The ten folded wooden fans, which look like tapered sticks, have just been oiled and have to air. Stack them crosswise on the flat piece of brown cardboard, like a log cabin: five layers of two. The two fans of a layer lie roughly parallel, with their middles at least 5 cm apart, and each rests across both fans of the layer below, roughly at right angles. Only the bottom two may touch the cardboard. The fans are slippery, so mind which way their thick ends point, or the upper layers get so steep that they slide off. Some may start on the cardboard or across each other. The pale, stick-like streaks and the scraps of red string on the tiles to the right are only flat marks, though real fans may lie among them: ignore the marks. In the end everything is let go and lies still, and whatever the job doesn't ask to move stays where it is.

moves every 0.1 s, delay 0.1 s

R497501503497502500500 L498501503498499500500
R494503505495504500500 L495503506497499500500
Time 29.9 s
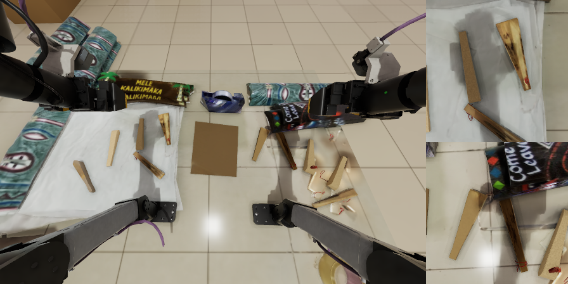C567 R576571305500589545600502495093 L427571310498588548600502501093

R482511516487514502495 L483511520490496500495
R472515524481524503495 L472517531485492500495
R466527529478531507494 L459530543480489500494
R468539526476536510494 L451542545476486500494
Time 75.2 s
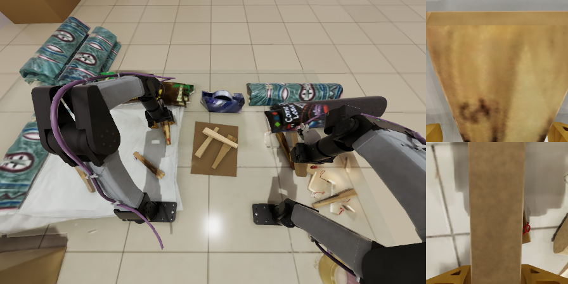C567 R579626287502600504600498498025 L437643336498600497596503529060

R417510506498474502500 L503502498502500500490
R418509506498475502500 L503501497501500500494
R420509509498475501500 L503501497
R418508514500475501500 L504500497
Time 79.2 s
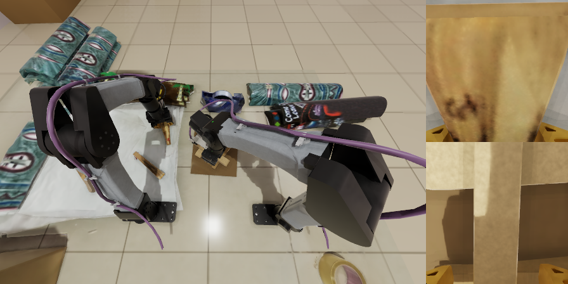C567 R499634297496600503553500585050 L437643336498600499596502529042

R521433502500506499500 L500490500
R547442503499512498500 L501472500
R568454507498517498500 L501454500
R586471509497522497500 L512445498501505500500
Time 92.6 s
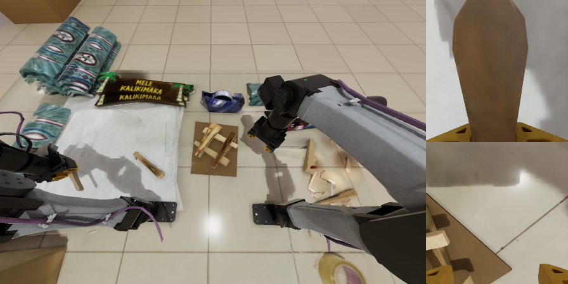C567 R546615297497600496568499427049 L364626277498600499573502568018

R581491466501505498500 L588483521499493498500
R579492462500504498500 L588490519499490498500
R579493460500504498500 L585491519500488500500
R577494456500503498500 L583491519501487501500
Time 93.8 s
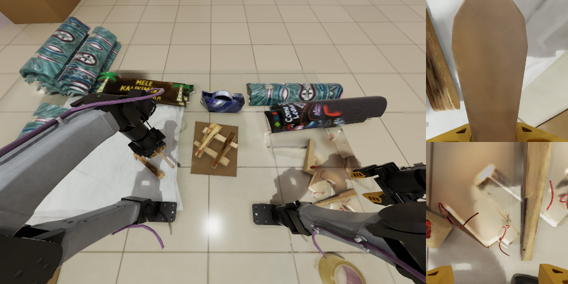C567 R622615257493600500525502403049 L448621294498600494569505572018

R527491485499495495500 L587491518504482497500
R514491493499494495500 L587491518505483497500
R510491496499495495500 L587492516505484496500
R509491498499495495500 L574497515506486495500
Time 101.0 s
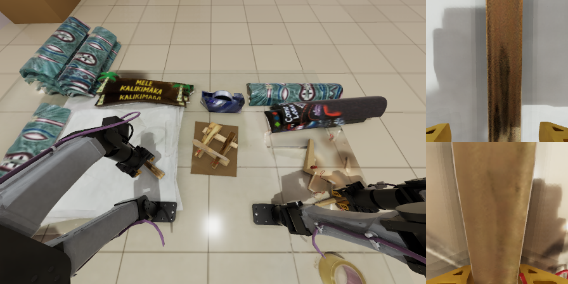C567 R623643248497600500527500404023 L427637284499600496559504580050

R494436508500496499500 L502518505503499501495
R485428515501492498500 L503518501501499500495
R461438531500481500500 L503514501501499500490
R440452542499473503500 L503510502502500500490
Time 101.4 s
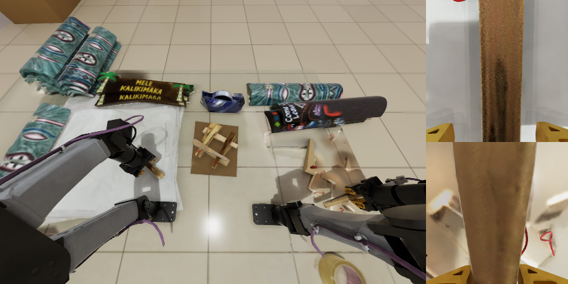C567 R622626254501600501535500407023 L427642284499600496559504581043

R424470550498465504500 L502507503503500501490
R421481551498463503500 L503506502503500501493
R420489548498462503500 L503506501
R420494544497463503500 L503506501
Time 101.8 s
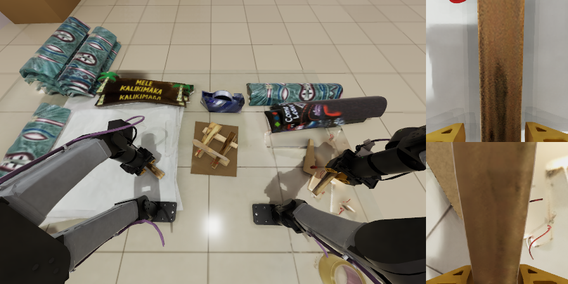C567 R599619275499600499574500433023 L427642284499600496559504581032

R422496540497464502500 L502504502
R424495539498464501500 L501501503
R427495538498464501500 L500500503
R429493541499464500500 L500499502
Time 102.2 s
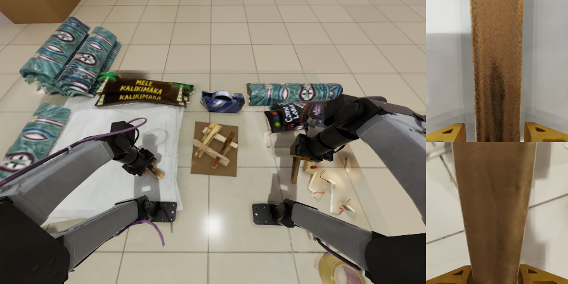C567 R576620288498600495595500469023 L427643284499600497559503581032

R429492540500463500500
R429492538500463500500
R429493534500461500500
R429493530500459500500
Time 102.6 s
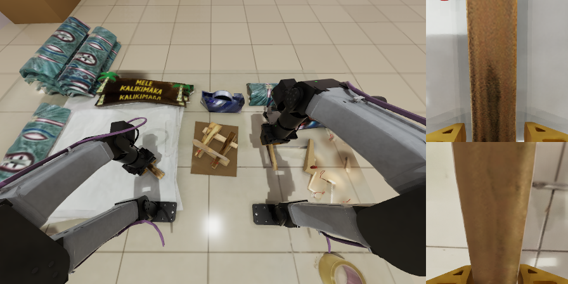C567 R551620303501600494599500511023 L427643285498600499559502581032

R429493525499457499500
R429493521498455499500
R431494517498455498500
R434495513498455498500
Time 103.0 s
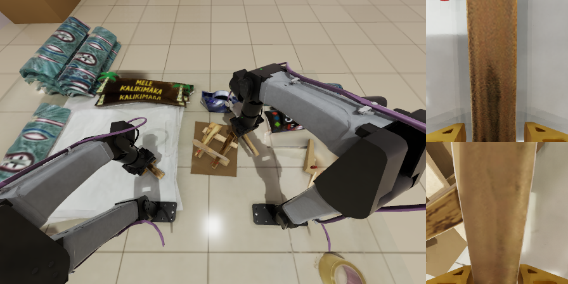C567 R522620315502600495582501557023 L427643285498600499559502581032

R447500508499462497500
R459504506499468497500
R479509503499479497500
R491511503500486498500
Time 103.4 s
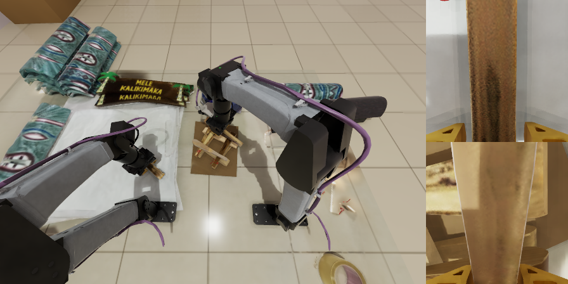C567 R505622318504600496561501579023 L427643285498600499559502581032

R499510501500492498500
R500511502500494498500
R501512501500496498500
R501511501500496499500
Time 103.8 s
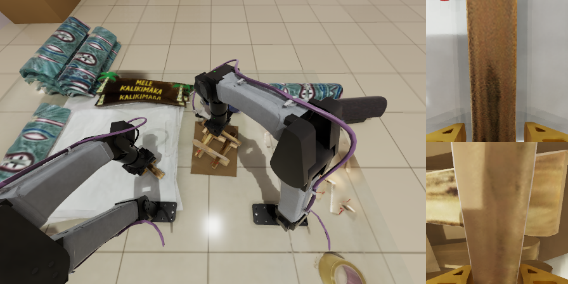C567 R504625318505600495556501583023 L427643285498600499559502581032

R501510500500496499500
R500508501500497499500
R500505502500497499500
R499504502500497499500
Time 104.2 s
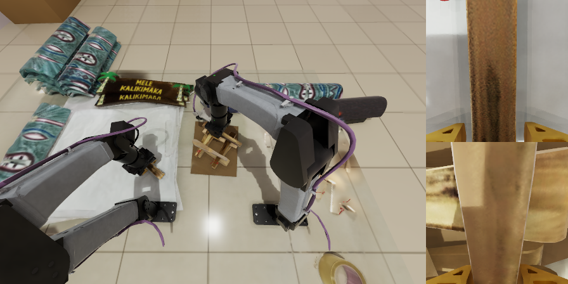C567 R505627317506600495556501583023 L427643285498600499559502581032

R500504502500497499500
R500504502500497499500
R500503502500497499500
R500503502500497499500
R499503502
R499501502
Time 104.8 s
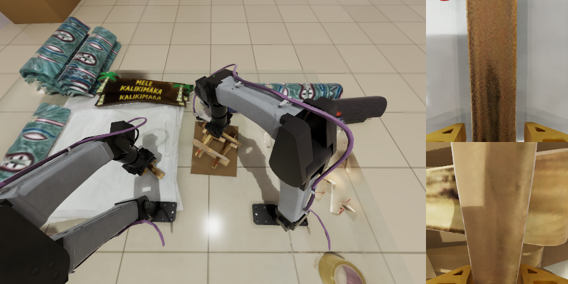C567 R505628317507600494555501584023 L427643285498600499559502581032

R499499502
R498498501
R498498501
R498498501
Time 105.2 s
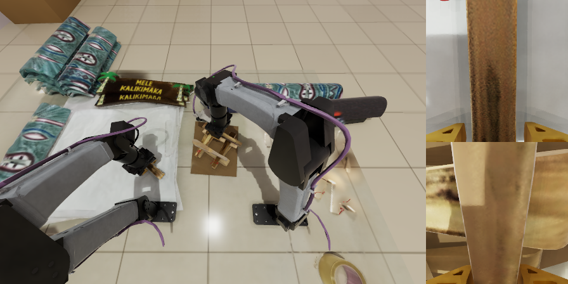C567 R505628318508600494553501585023 L427643285498600499559502581032

R498498501
R499498501
R499498501
R499498501
R499498501501500501525 L500500500500500500495
R499497501501500501525 L500500500500500500495
R499493501501500501515 L500500500500500500490
R499489500 L500500500500500500490
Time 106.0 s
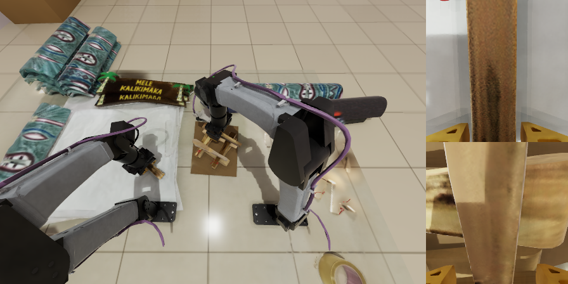C567 R505628318507600494553501585046 L427643285498600499559502581026

R500475499 L500499500500500499490
R502463497 L500499500500500499495
R513463493498503498500 L500494500500500500495
R524471488496506497500 L500489500500500500495
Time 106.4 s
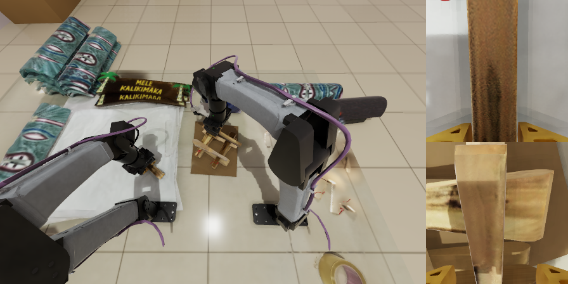C567 R503621321504600499553499585046 L427643285498600499559502581024

R549486482494514497500 L500471500500500500505
R566488482496521498500 L500454503
R585487482498530500500 L508440509501506500500
R587486487502534502500 L518437508499512499500
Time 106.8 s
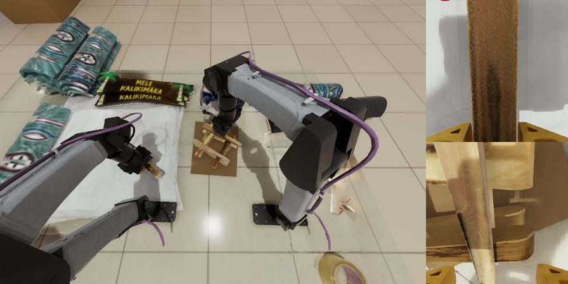C567 R516618317507600493562501578046 L428634285498600500559501581024

R585490489504536503509 L539443510496526499500
R583494489504536503509 L555449513494536499500
R582497489503535502508 L569467519493547500500
R581498488503535502500 L573484524493551500500
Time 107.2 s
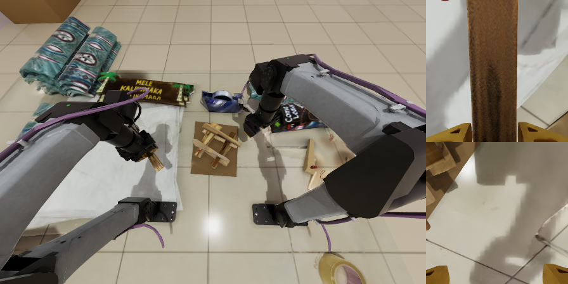C567 R549615313504600493588500547056 L445614293498600503585500553024

R581498487503534502500 L575497527494554501500
R580498486503534502500 L576499532496555500500
R580497486504533501500 L576499536498556499500
R579497485504532501500 L575499537499556499500
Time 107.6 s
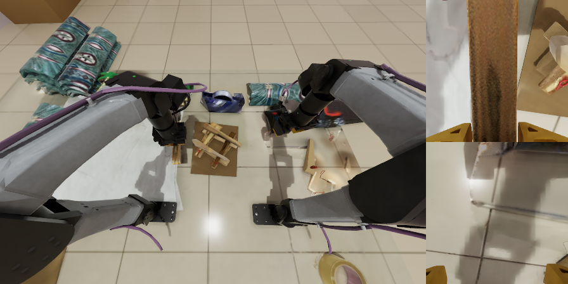C567 R575615310502600494599499515058 L468614300497600498600503505024

R577498485503531501500 L563505531499549499500
R576497488503531501500 L552511525499542499500
R567498494503526501500 L530516515499528500500
R556502495502523502500 L517518510499518500500
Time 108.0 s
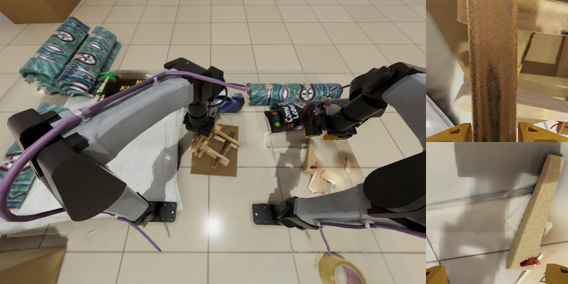C567 R602614305501600497598498480058 L488615308497600500591502458024

R533504495501515503500 L508517507500510499500
R517502496500511503500 L506517507500505499500
R505501498500507503500 L506519507500503499500
R500501499500505503500 L506518507
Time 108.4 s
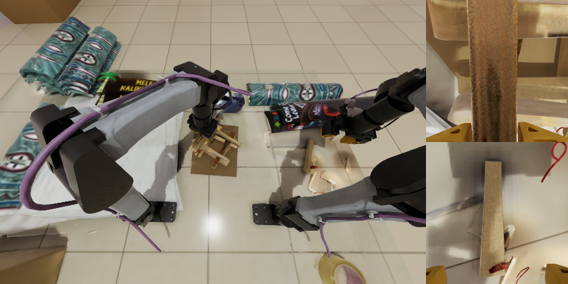C567 R615615303502600498594498466058 L489618308496600499586502450024

R497502498500504503500 L506517507
R497502497500504503500 L506516506500502499500
R497502497500504503500 L506514507
R497502497500504503500 L506512507
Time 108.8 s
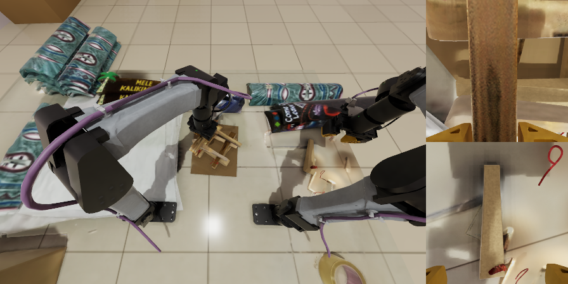C567 R615614304502600498594498465058 L489620308496600498586502449024

R497502497500503503500 L506512507
R497502497500503503500 L506511507
R498502497499502502500 L506511507
R498502497 L506511507
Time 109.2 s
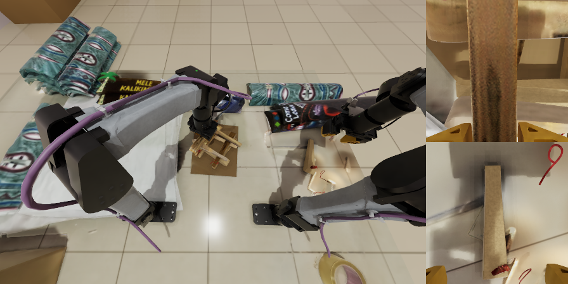C567 R615614304501600499593499463058 L489620308496600498586502449024

R497502497 L505510506
R498502497 L504506504
R498502497 L502502502
R498502497
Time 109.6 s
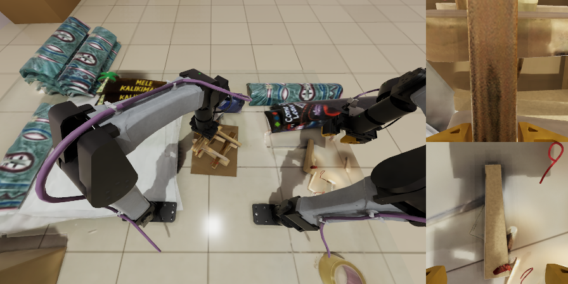C567 R615614304500600499592500462058 L490623310496600499585502448024

R499502498
R499502498
hold
hold
hold
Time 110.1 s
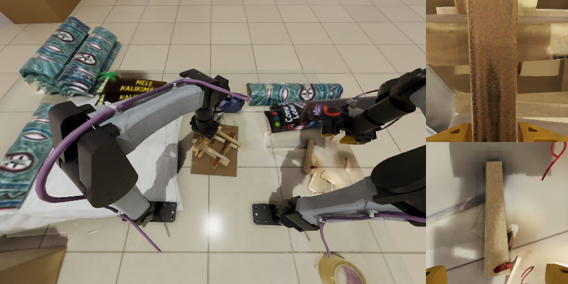C567 R614615303499600498592500462058 L491623310497600499585502448024

hold
hold
R504512504503499498500 L500499499499500500525
R508524507506499496500 L500499499500500500525
R504538498507499495500 L500495499500500500515
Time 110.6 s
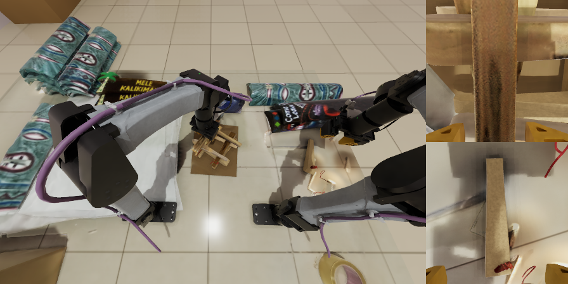C567 R614617302498600496592500462058 L491623310497600499585502448040

R503542491509498494500 L500491499
R500536486509498493500 L500476499
R502525488510497492500 L499462499
R507515500511496492500 L493458498
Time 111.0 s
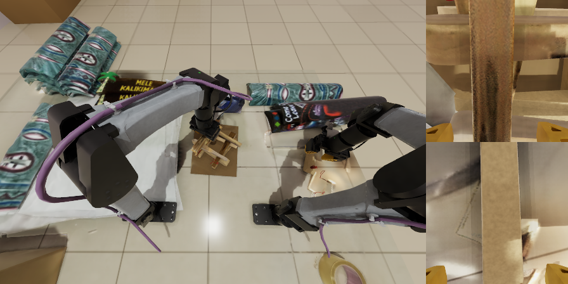C567 R608636291494599491592502460058 L491620310497600500585502448048

R509511507510496492500 L484465493
R511507512509497493500 L462478484497500502500
R510506513508497494500 L444481482
R509504511507497495495 L425483479
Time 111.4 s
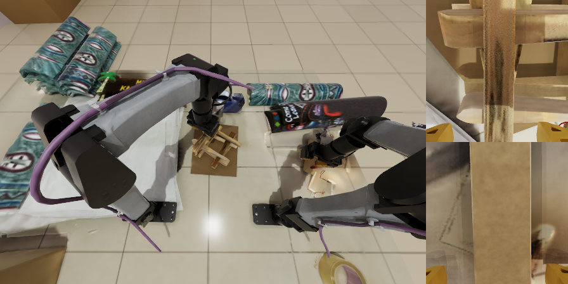C567 R607642288495600493592502461058 L487614310497600499585502447048

R507505509505498496495 L419484478
R506503508504498497490 L419487478502502499505
R506501508504498497490 L420490480503504499505
R506500508504498497490 L422491481504505499505
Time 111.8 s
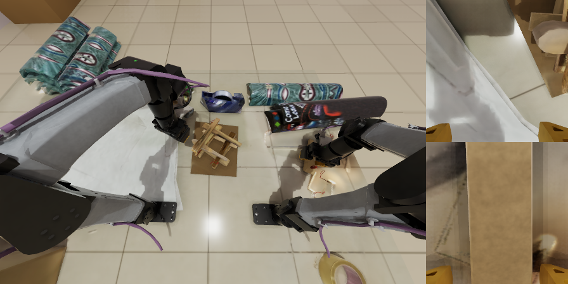C567 R607644289497600495592501462048 L460612303497600497588501452051

R506500507504498497493 L423492482504506499500
R506499507504498497500 L435493485504507499500
R506499508504498497500 L446494487504508500500
R505498507503498498500 L467494491503509500500
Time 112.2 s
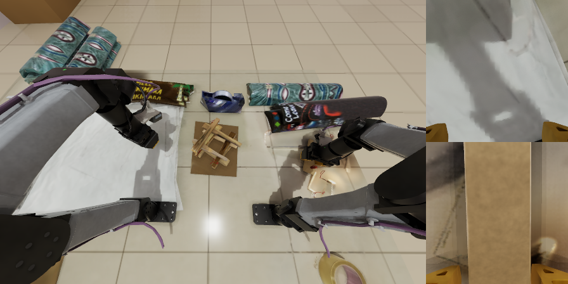C567 R608644289497600495592501462040 L435611298499600498589500454054

R505498506503498498500 L481494495503508500500
R504498506503499498500 L492494498503506501500
R504498506503499498500 L496494498503504501500
R504499506503499498500 L497494498503502501500
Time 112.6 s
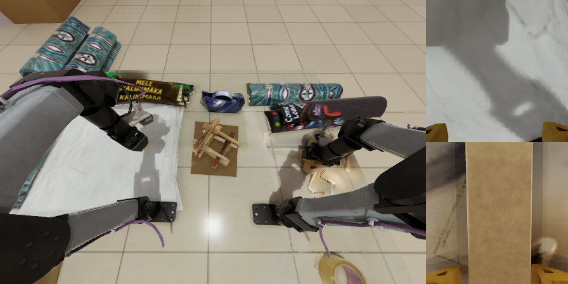C567 R608644289497600495593501463040 L429611297499600498586500448054

R504499506503499498500 L497494498503500501500
R504499506502499498500 L497494498503500501500
R504499506503500498500 L497494498503499501500
R504499506503500498500 L497495498
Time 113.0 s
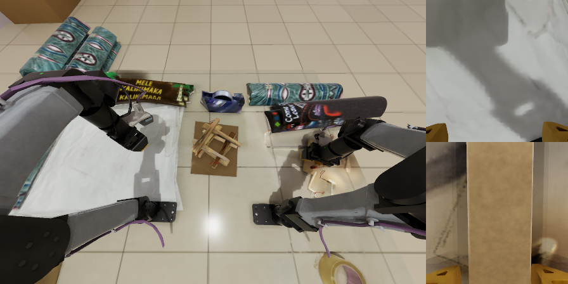C567 R608644289497600495593501463040 L429611297499600499585500447054

R504499506503500498500 L498497499
R504499506502500498500
R504498506502500498500
R504498506502500498500
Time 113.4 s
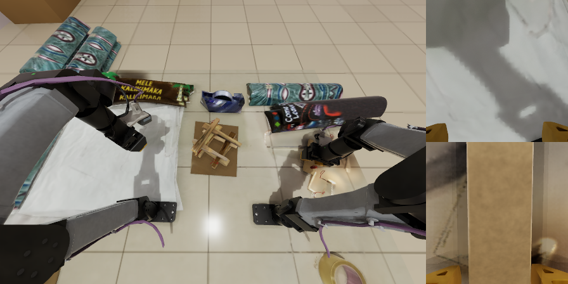C567 R608644289497600495593501463040 L429609296499600501585502447055

R504499505
R504499505
R504498506502500498495
R504498505502500498495
R502498503501500499490
R498498499499500501490
R497498497499500501490
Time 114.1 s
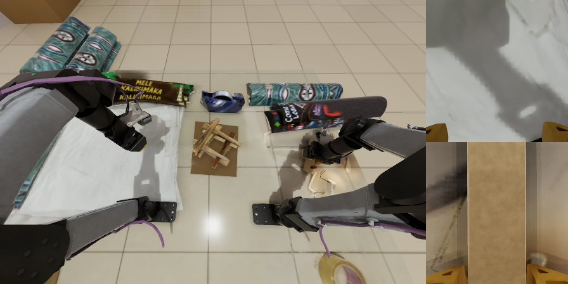C567 R610644291500600499593500463034 L429609296499600501585502447055

R497498497499500501495
R498492497499500501495
R497487497499500501495
R497468497499500501505
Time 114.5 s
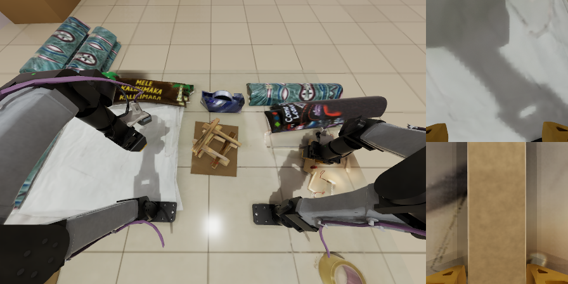C567 R610644291500600499593500463034 L429609296499600501585502447055

R498450498
R488434500
R476429497499501501500
R448436492497503503500
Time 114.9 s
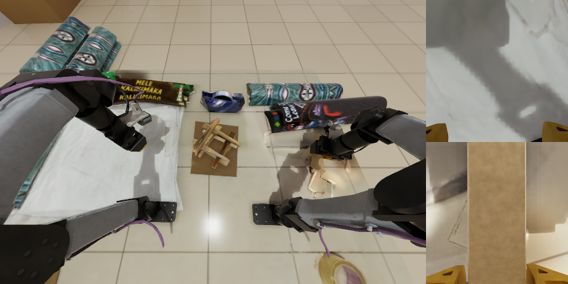C567 R610631293501600501593499464034 L429609296499600501585502447055

R427445490495505504500
R411464488494508504500
R408477487494511504500
R409489488494514503500
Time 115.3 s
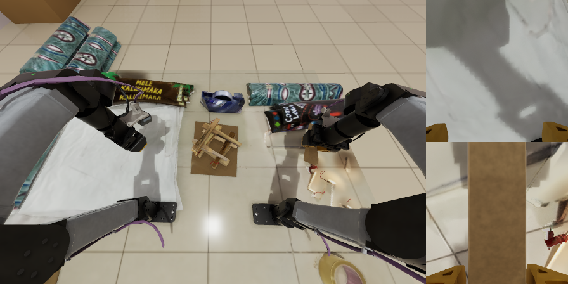C567 R588616296501600501595499468034 L429609296499600501585502447055

R410497486494517503500
R412501486493518502500
R414500488494520501500
R416499490495520501500
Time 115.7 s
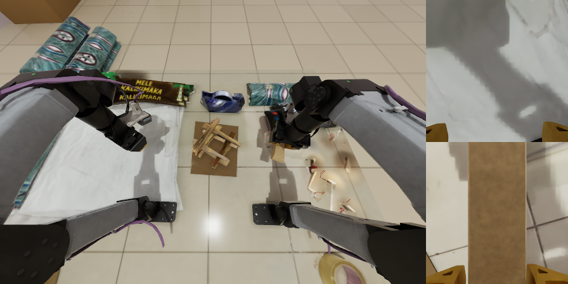C567 R553614296499600498594501467034 L429609296499600501585502447055

R417499495495520500500
R418499500496520500500
R418499502497519500500
R431504502498518500500
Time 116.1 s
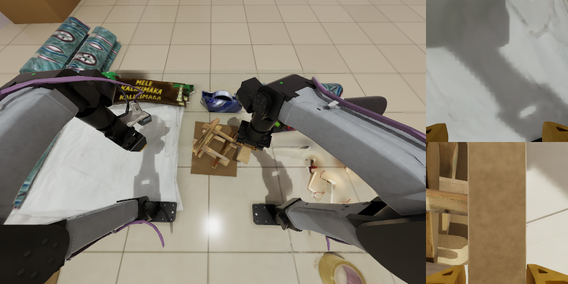C567 R527614295498600496592500461034 L429609296499600501585502447055

R443509503498516500500
R467514503499514500500
R481516504500511500500
R492515503500508500500
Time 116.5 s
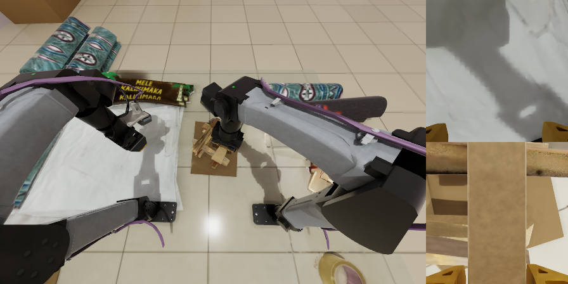C567 R509617296496600494588500452034 L429609296499600501585502447055

R498516501500506499500
R502518499498505498500
R503518497497504497500
R503515497497503497500
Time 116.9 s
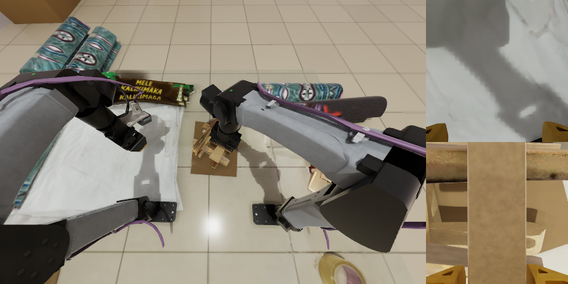C567 R508619296495600495586502449034 L429609296499600501585502447055

R503514497498503497500
R503512496498503497500
R503510497498503497500
R503509497498503497500
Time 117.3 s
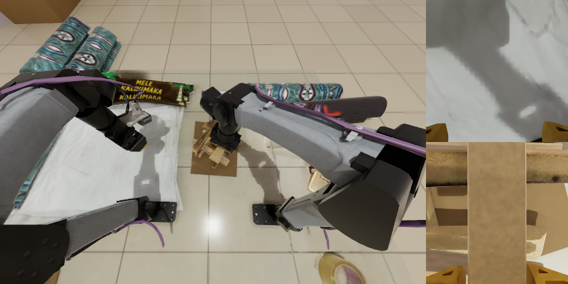C567 R508621296496600495586501449034 L429609296499600501585502447055

R503508497498503497500
R503508497498503497500
R503508497498502498500
R502505498
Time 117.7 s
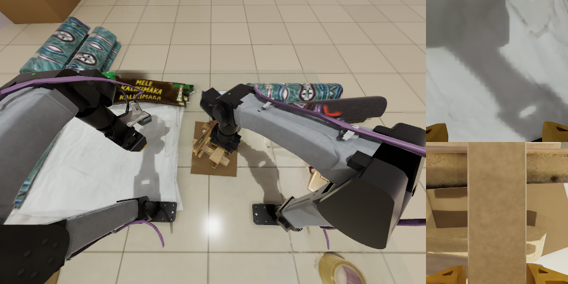C567 R509622296497600494585500448034 L429609296499600501585502447055

R501502499
hold
hold
hold
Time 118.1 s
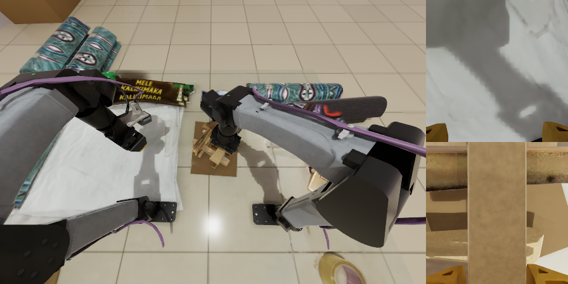C567 R509623295497600493585498447034 L429609296499600501585502447055

R500499500500500500523
R500499500500500500523
R500495500500500500514
R500491500
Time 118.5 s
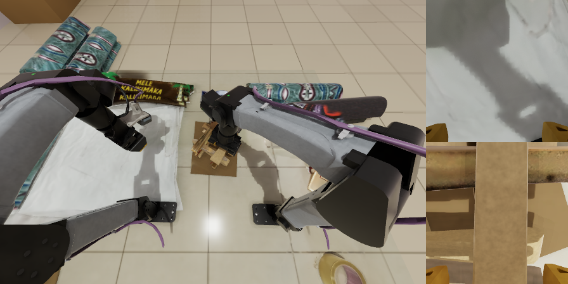C567 R509623295497600493585498447055 L429609296499600501585502447055

R500475500
R500460500
R508457499
R519464495
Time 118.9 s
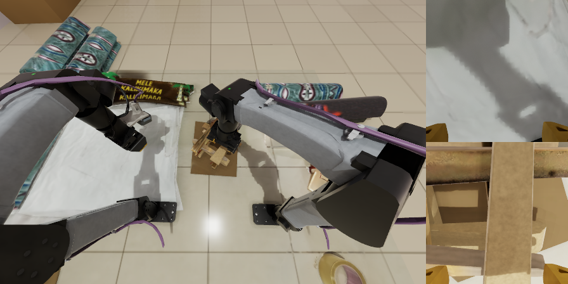C567 R508617297496600495585501447055 L429609296499600501585502447055

R543477489498500497500
R560480490
R578482490502498499500
R587485489502496498500
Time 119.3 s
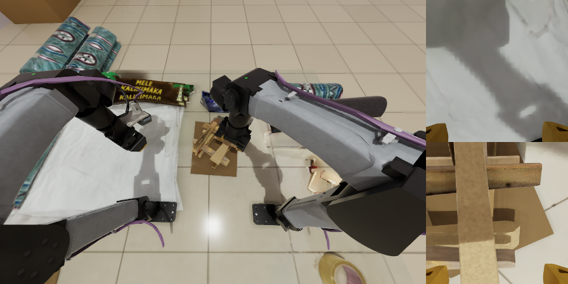C567 R518613296497600493583499444055 L429609296499600501585502447055

R589489489502494497500
R589491489503492497500
R588492488503491496500
R586492488503489496500
